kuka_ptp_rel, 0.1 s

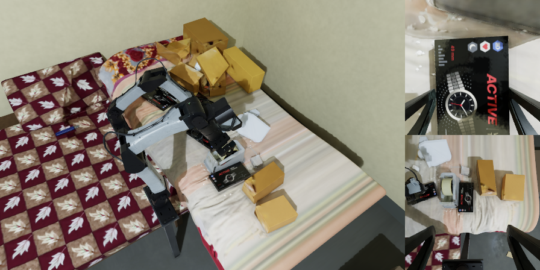R joints -14 77 98 -83 -7 -12, 278 -329 422, 48 0 -88, 0 -100 0, 98. L joints -31 139 90 -21 14 40, 415 -13 39, 16 -38 -91, -95 -30 -4, 98. Camera -81 -777 1150, 33 55 -77, 86 -52 0

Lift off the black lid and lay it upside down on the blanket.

L: PTP_REL {A1 0.50, A2 0.05, A3 -0.29, A4 -0.21, A5 0.66, A6 0.33}
